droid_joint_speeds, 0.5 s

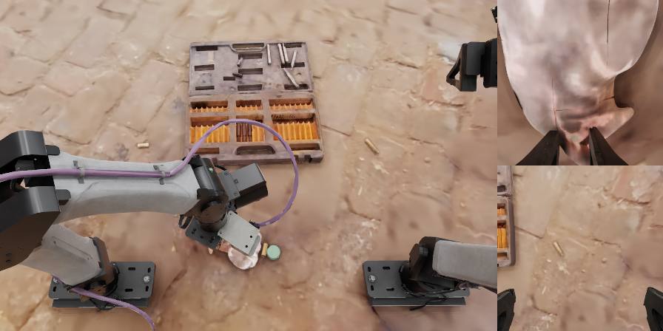R joints -13 74 91 -79 -6 -10, 274 -355 315, 47 0 -88, -2 -100 -1, 90. L joints -66 92 46 -45 0 50, 101 90 37, 0 0 -100, -90 44 0, 20. Camera -88 24 737, 44 0 -90, 0 -100 0

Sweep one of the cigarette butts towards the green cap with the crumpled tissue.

[0.00, 0.00, 0.00, 0.00, 0.00, 0.00, 0.00, 0.00, 0.00, -0.01, 0.02, 0.01, 0.00, 0.54]
